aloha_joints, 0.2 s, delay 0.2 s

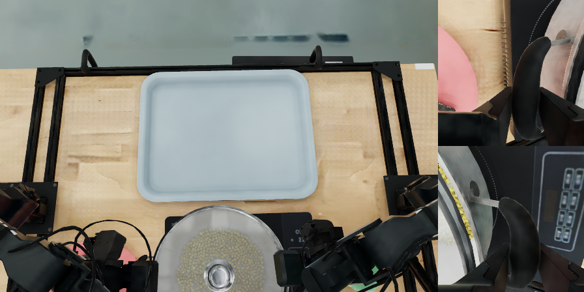R joints 29 84 62 -44 0 117, -162 -158 138, -18 36 -92, -1 -93 -37, 20. L joints -36 81 59 -43 -17 -122, -158 170 139, 0 -49 -87, -3 -87 49, 19. Camera -151 7 972, 31 0 -95, -2 -100 0
[-0.633, 1.419, 1.029, -0.759, -0.303, -2.132, 0.24, 0.498, 1.461, 1.082, -0.769, 0.006, 2.035, 0.26]

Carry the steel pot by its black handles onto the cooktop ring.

[-0.628, 1.415, 0.981, -0.700, -0.278, -2.142, 0.00, 0.487, 1.461, 1.032, -0.704, -0.029, 2.035, 0.00]
